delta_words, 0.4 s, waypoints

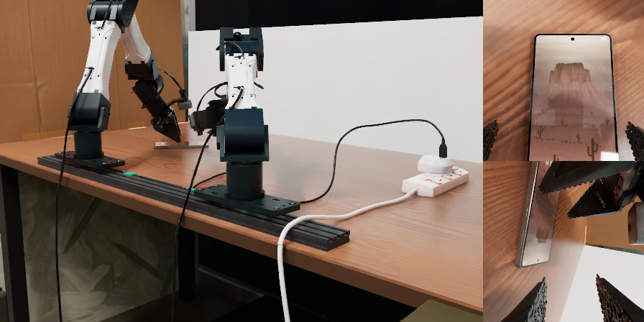R -96 212 1576, -55 33 77, -27 -94 22, 40. L -195 254 1643, 57 82 8, 10 3 -99, 101. Camera 286, 0 20 98, 100 0 0

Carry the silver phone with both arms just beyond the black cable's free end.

R down 1 near 1 tipaway 0 open 1 L right 2 down 19 near 6 tipnear 2 open 1
